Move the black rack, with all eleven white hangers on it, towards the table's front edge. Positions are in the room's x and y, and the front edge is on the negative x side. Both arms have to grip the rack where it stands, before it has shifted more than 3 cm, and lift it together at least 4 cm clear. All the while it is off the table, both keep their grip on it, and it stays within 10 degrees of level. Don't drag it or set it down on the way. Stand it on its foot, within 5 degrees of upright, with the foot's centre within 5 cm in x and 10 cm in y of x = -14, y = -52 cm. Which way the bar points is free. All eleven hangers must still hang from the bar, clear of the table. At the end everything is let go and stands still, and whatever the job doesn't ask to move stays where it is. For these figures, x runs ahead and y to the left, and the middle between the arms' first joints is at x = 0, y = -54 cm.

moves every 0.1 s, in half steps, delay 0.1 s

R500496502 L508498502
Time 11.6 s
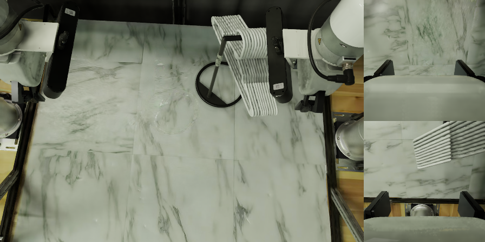C572 R564664320499600498494498400089 L427662325500600501507499600089

R500492506500500502500 L514496503500498498500
R501484512500498508500 L533490508502496494500
R503478516501498510500 L545486512501496490500
R505472520501500512500 L561482515501494488500
R505468524501498514500 L573480516501492486500
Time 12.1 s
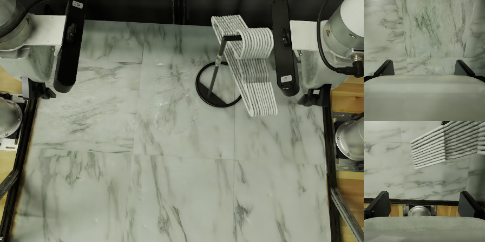C572 R565660323493600498496498400089 L437659327507600502504498600089

R506462530501498518500 L589480519501490484500
R506460534501498520500 L597480523503490482500
R506462538501498522500 L605482524503490480500
R508466540501498522500 L612484526503488480500
R510472541499498522500 L616488528503488480500
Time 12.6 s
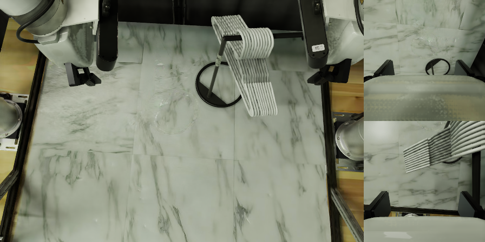C572 R566651331477597498500498400089 L460654332523597505495496600089

R508476542499498524500 L618492528503488478500
R510484541501498522500 L616498528503488480500
R510488541501498522500 L614502528503488480500
R508494540501500520500 L608506526503488480500
R510500538501500518500 L602510524501490482500
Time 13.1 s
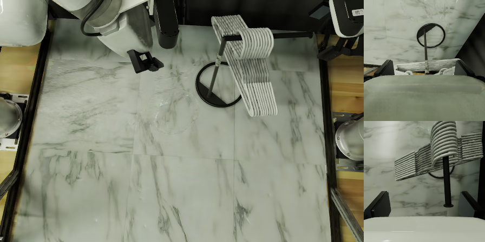C572 R568646343456590497504499400089 L493651340544589512481496598089

R510504532501498516500 L589512521501492486500
R508506530499500516500 L581514520503492488500
R505506524499500512500 L567512516501494488500
R505506520500500508500 L555512513501494490500
R503504512500500506500 L535508510502496494500
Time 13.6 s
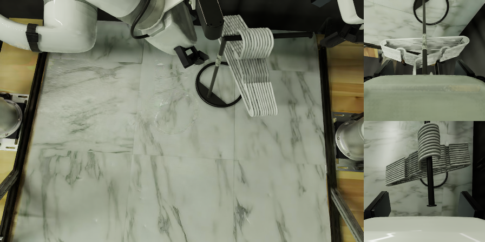C572 R569647349445583496507500400089 L513653345554582517474498596089

R502504508500500504500 L522506505
R502502504 L512502503
L504500502
hold
hold
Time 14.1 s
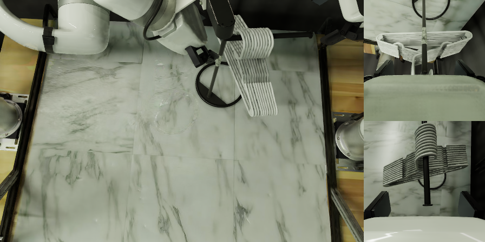C572 R570647350443582496507500400089 L516654345555582517474498596089

R494510502 L508510502500498498500
R486520503500498500500 L514520503500496498500
R480534501498496500500 L520536505500494502500
R476542503498494500500 L528542506500494502500
R474544503498494498500 L530544506
R474542501 L526544507500498500500
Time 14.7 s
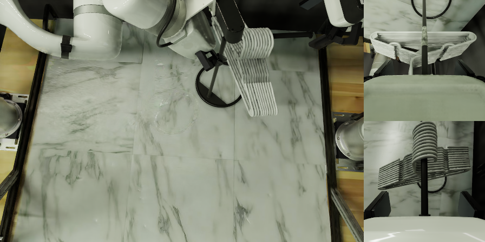C572 R564655352443582495510501401089 L522661346555582519470498595089

R478536497 L523536509
R484532495 L518532507
R488522497 L514520505
R492516498 L508514504
R498508500500498500460 L504504502500500500460
